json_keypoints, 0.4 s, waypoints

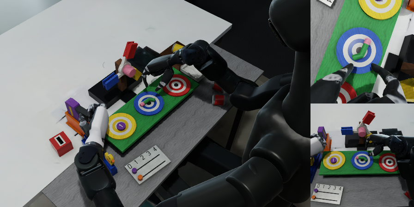R 504 10 119, -4 37 -93, 93 36 10, 30, tips 12 95 169, 13 144 186, -2 93 119, -22 96 123, -41 100 123. L 577 255 130, 92 5 -39, 4 -100 -1, 21, tips 31 109 164, 32 153 173, 30 105 106, 50 108 102, 68 113 99. Camera -67 579 1036, 43 -45 -78, -72 -70 0
{"right": {"points": [509.0, -34.2, 230.7, 480.3, 0.6, 116.7, 527.0, 18.7, 121.6], "thumb": [12.2, 95.3, 168.9], "index": [12.7, 143.7, 185.8], "middle": [-2.2, 92.7, 118.5], "ring": [-21.6, 96.4, 123.4], "little": [-40.7, 99.8, 122.6]}, "left": {"points": [466.9, 248.9, 176.8, 578.3, 233.9, 130.1, 576.5, 275.2, 130.7], "thumb": [30.7, 108.8, 164.5], "index": [32.2, 153.3, 172.8], "middle": [30.4, 105.4, 105.7], "ring": [50.5, 107.9, 102.3], "little": [67.5, 113.4, 99.3]}}

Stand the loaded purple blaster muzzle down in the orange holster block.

{"right": {"points": [516.2, 15.2, 213.2, 481.0, 34.4, 97.5, 525.3, 54.0, 97.4], "thumb": [12.2, 95.1, 169.0], "index": [12.7, 144.0, 185.8]}, "left": {"points": [465.2, 249.0, 177.8, 577.1, 224.2, 130.8, 574.2, 285.6, 131.7], "thumb": [30.7, 103.7, 165.5], "index": [32.4, 159.8, 173.8]}}
